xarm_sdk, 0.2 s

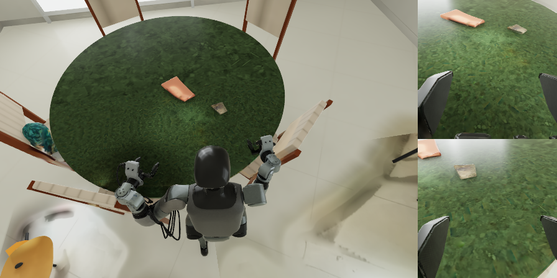R 307 -205 144, 91 28 -31, 27 -96 -7, 82. L 153 290 220, 91 -32 -28, -31 -95 7, 82. Camera -175 7 1029, 48 3 -88, 1 -100 -2
right.set_servo_cartesian([306.7, -204.6, 144.0, -168.0, -71.8, 4.5])
right.set_gripper_position(850)
left.set_servo_cartesian([152.9, 290.0, 220.1, 166.2, -73.3, -5.0])
left.set_gripper_position(850)

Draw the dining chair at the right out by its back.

right.set_servo_cartesian([306.6, -205.6, 141.8, -170.9, -71.8, 7.3])
